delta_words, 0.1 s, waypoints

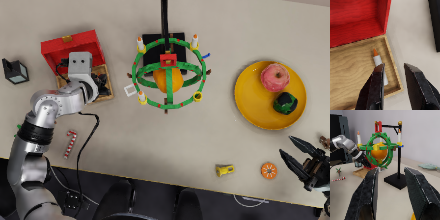R 245 617 76, -76 -26 60, 62 1 79, 30. L -167 759 271, 19 78 60, 98 -20 -5, 22. Camera 828, 0 97 24, 100 0 0

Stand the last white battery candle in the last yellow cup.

R right 0 tipaway 0 L left 6 down 4 near 2 tipnear 4 ccw 3 tipleft 2 open 1
